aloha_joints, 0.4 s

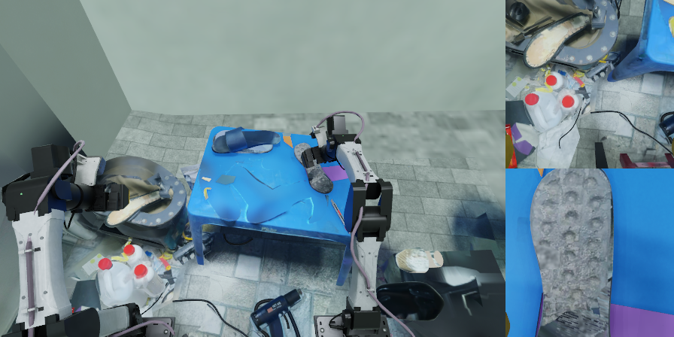R joints 1 134 116 -44 -8 -16, 567 -278 77, 46 14 -87, 32 -95 1, 94. L joints 13 76 98 -84 7 11, 273 353 308, 48 -1 -88, 1 -100 2, 94. Camera -109 -41 974, 57 1 -82, -1 -100 -2
[0.226, 1.330, 1.705, -1.463, 0.126, 0.187, 1.00, 0.017, 2.338, 2.025, -0.769, -0.131, -0.275, 1.00]

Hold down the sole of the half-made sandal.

[0.226, 1.330, 1.705, -1.463, 0.126, 0.187, 1.00, 0.023, 2.354, 2.068, -0.767, -0.152, -0.273, 1.00]
